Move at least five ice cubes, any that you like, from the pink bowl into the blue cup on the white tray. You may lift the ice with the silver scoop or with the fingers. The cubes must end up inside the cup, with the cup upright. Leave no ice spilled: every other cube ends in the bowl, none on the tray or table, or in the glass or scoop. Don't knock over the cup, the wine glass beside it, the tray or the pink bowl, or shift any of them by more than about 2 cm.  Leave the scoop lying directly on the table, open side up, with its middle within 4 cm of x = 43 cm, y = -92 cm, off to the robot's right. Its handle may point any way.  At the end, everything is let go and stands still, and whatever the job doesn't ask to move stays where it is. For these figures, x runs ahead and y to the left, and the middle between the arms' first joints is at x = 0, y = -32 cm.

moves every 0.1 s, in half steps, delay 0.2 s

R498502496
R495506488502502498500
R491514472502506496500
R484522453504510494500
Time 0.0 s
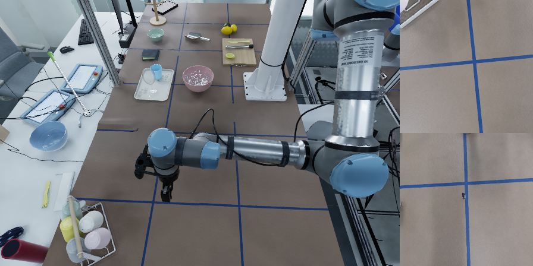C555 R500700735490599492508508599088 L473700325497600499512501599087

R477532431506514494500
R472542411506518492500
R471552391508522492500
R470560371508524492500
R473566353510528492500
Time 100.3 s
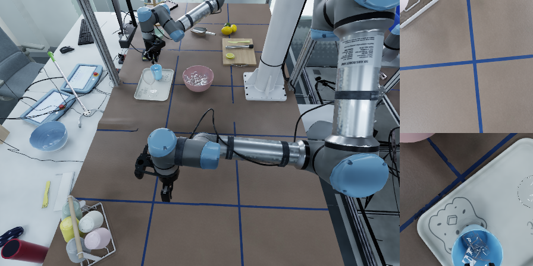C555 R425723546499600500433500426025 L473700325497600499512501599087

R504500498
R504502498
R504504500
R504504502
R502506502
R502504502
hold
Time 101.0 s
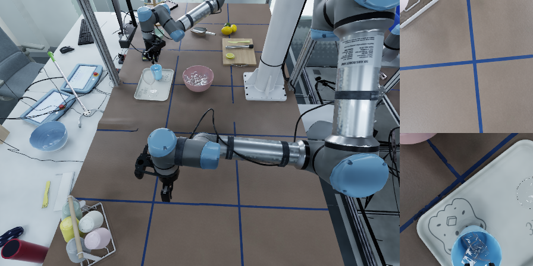C555 R425723546499600500432500426025 L473700325497600499512501599087

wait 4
R500506492
R499512484
R499518478
R501518470
R501520472
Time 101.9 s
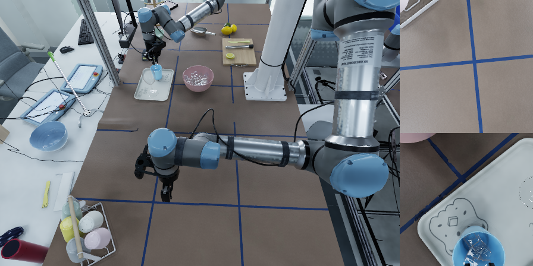C555 R425724546500600501432500426025 L473700325497600499512501599087

R501522478
R501520482
R499518488
R500518490
R500520492
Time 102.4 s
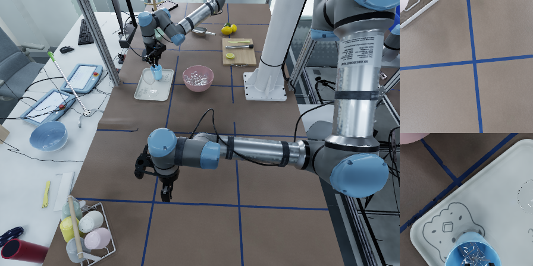C555 R426728543500600500432500426025 L473700325497600499512501599087

R500518494
R500516494
R500512494
R500508494
R500504494500500498514
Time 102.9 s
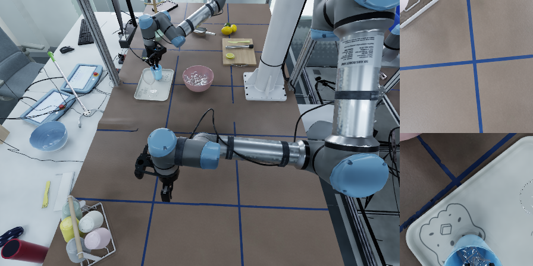C555 R426731543500600501432500426024 L473700325497600499512501599087

R498500494500500498506
R500498494500500498506
R500496494498500500506
R498494494
R498494494
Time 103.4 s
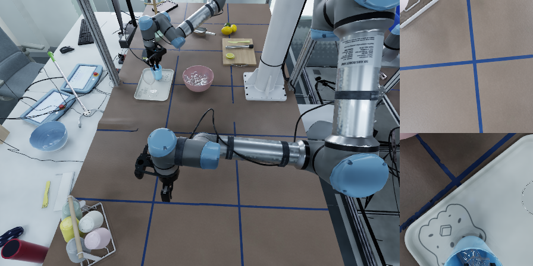C555 R426732543500600501432501427032 L473700325497600499512501599087

R498496496
hold
hold
hold
hold
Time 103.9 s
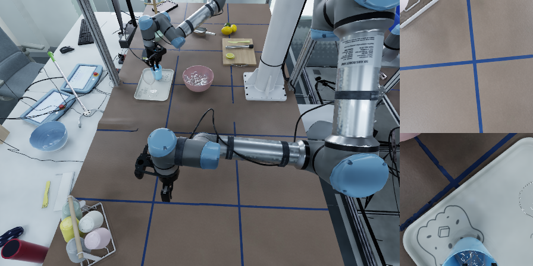C555 R426732542500600500432500426030 L473700325497600499512501599087

hold
R500502504
R500496504
R500490504
R500478502502500500540
R500468502502500500540
R500460500502500500540
R500454500500500500540
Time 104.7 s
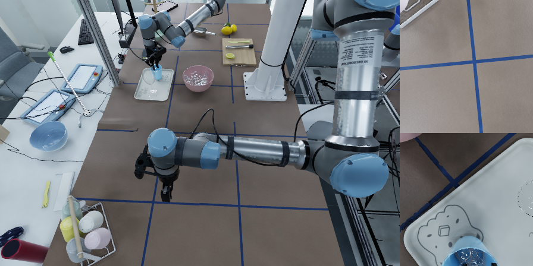C555 R425730542500600500432500427030 L473700325497600499512501599087

R500452500500500500540
R502454500500500498529
R502466500500498498517
R502476500500498498517
R502488500500498500506
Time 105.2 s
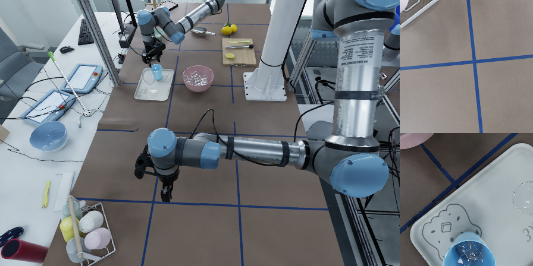C555 R425723542500600500432500427081 L473700325497600499512501599087

R502494500
hold
hold
hold
hold
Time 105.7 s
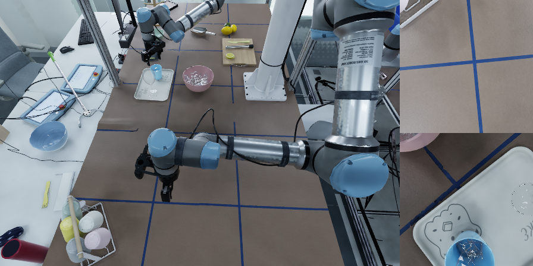C555 R425722542500600500433500426087 L473700325497600499512501599087

R499496512
R498484544
R498466592
R505444646
R517422693
R534404725
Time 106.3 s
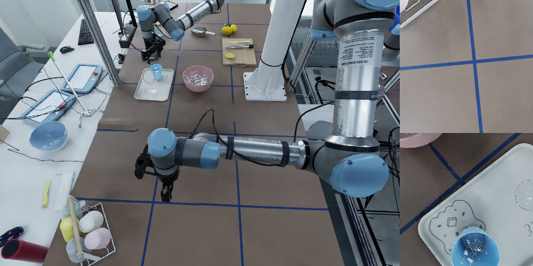C555 R425719549500600500433500426087 L473700325497600499512501599087

R532420681
R548414684
R560414677
R568416667
R560430637
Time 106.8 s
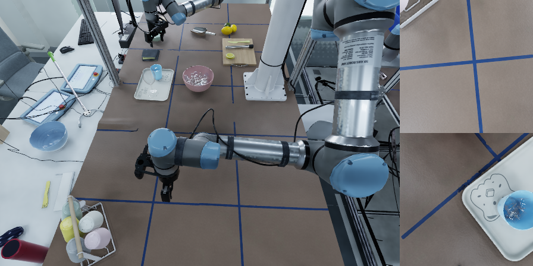C555 R430707578500600500433500426087 L473700325497600499512501599087

R544450594
R528470555
R515484527
R507492512
R502496506
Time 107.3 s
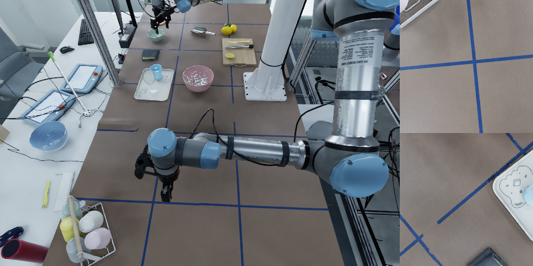C555 R437698595500600500433500426087 L473700325497600499512501599087

hold
hold
hold
hold
hold
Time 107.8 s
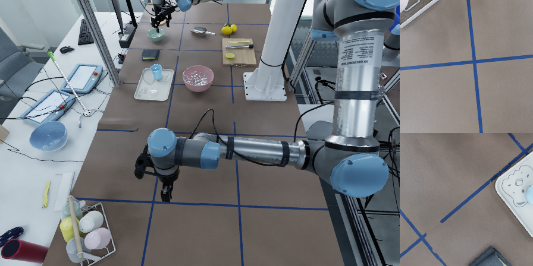C555 R438698596500600500433500426087 L473700325497600499512501599087

hold
hold
hold
R500500496
hold
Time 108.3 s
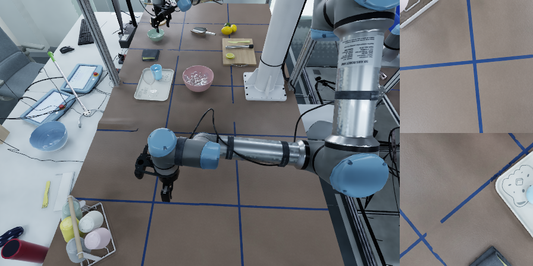C555 R437698596500600500433500426087 L473700325497600499512501599087

hold
hold
hold
hold
hold
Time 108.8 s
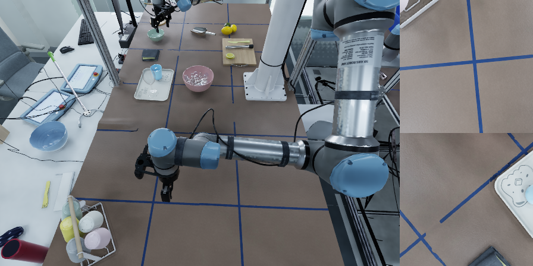C555 R437698595500600500433500426087 L473700325497600499512501599087

done
